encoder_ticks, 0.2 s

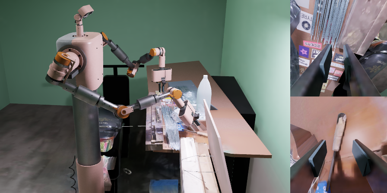R joints 150 -100 -120 -44 13 66 46, 698 -53 69, 57 16 -81, -18 -93 -32, 40. L joints -124 -62 128 -112 -47 116 15, 459 385 144, 0 -1 -100, -91 -42 0, 17. Camera 556 -1779 884, -9 93 -34, 99 10 0
3749,907,688,1547,2194,2795,2567,40,637,1344,3508,779,1508,3373,2221,17

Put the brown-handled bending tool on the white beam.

3767,894,691,1597,2190,2771,2584,40,637,1344,3508,779,1508,3373,2221,16
